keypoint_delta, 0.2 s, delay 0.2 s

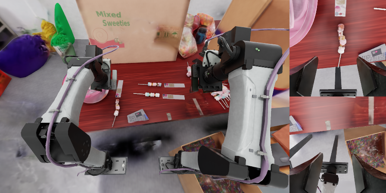R 234 392 277, -2 89 45, 100 2 0, 55. L -197 506 357, 0 90 43, 100 0 0, 74. Camera 700, 1 85 52, 100 -1 0

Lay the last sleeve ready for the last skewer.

R500500500504500500495500500 L500496498503499503494499502
